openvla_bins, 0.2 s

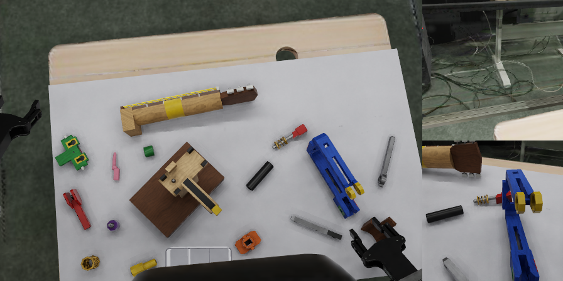R 310 180 940, -35 -56 75, 89 -44 9, 45. L -366 -66 888, 9 -67 73, 99 12 -1, 63. Camera 1018, 0 -19 -98

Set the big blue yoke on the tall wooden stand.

117 108 139 127 129 126 178 128 128 128 128 128 128 255
